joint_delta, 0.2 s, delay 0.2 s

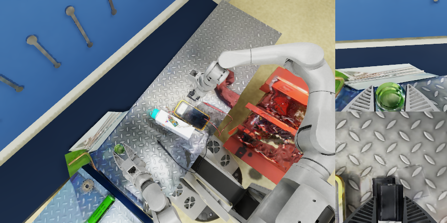R joints 22 -63 -109 -103 142 -48 -52, 489 -268 38, 15 0 -99, 10 -99 1, 40. L joints 84 12 -7 -148 -28 74 13, 551 233 147, 87 -6 -50, -7 -100 0, 48. Camera 306 162 1164, 20 -21 -96, -73 -68 0

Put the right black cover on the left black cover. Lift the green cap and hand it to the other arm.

R519507480494494513514489 L503518501498464498511489
